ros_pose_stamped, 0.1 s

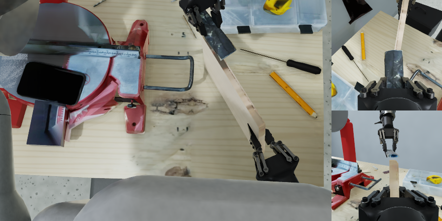R 250 -193 170, 88 42 -24, 44 -90 2, 19. L 446 -94 197, -40 -30 -87, -59 81 0, 31. Camera 112 -9 1029, 19 1 -98, 4 -100 0
right_pose: {position: {x: 0.2504, y: -0.1926, z: 0.1699}, orientation: {x: -0.766, y: -0.182, z: -0.603, w: 0.130}}
right_gripper: {position: 0.0190}
left_pose: {position: {x: 0.4455, y: -0.0938, z: 0.1972}, orientation: {x: 0.298, y: -0.919, z: 0.081, w: 0.245}}
left_gripper: {position: 0.0307}

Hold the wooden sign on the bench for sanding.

right_pose: {position: {x: 0.2304, y: -0.1987, z: 0.1317}, orientation: {x: -0.771, y: -0.171, z: -0.597, w: 0.139}}
right_gripper: {position: 0.0000}
left_pose: {position: {x: 0.4455, y: -0.0938, z: 0.1972}, orientation: {x: 0.297, y: -0.919, z: 0.081, w: 0.245}}
left_gripper: {position: 0.0205}
